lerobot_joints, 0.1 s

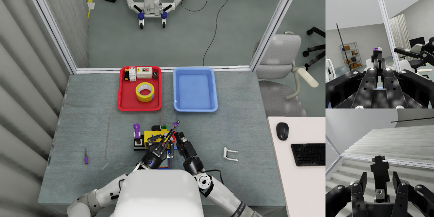R joints -12 -29 47 -111 -24 -25 -22, 399 -88 347, 79 43 45, 37 26 -89, 51. L joints -25 14 -59 -112 -87 27 -15, 405 -57 356, 79 -57 24, -51 -82 -26, 7. Camera -14 -23 1292, 49 0 -87, 1 -100 0
{"right_j1.pos": -12.4, "right_j2.pos": -28.9, "right_j3.pos": 46.9, "right_j4.pos": -110.7, "right_j5.pos": -24.2, "right_j6.pos": -24.6, "right_j7.pos": -22.1, "right_grip.pos": 58, "left_j1.pos": -25.5, "left_j2.pos": 14.5, "left_j3.pos": -58.7, "left_j4.pos": -112.1, "left_j5.pos": -87.0, "left_j6.pos": 26.8, "left_j7.pos": -15.2, "left_grip.pos": 8}

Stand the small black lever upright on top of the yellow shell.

{"right_j1.pos": -12.0, "right_j2.pos": -29.4, "right_j3.pos": 46.8, "right_j4.pos": -110.9, "right_j5.pos": -24.4, "right_j6.pos": -24.6, "right_j7.pos": -22.3, "right_grip.pos": 58, "left_j1.pos": -25.5, "left_j2.pos": 14.5, "left_j3.pos": -58.7, "left_j4.pos": -112.1, "left_j5.pos": -87.0, "left_j6.pos": 26.8, "left_j7.pos": -15.2, "left_grip.pos": 0}
